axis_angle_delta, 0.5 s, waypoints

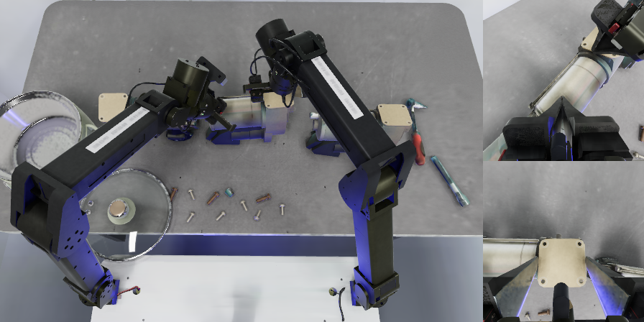R 446 -102 157, 27 1 -96, 10 -99 2, 70. L 422 34 146, 46 -44 -77, -69 -72 0, 0. Camera 9 -13 861, 35 0 -94, 0 -100 0

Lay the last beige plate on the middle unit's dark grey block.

right position: -0.2 0.0 -0.4; rotation: 0.31 0.95 0.10 1.1; gripper: 8.1
left position: -0.1 0.1 -0.5; rotation: 0.55 0.83 -0.01 1.1
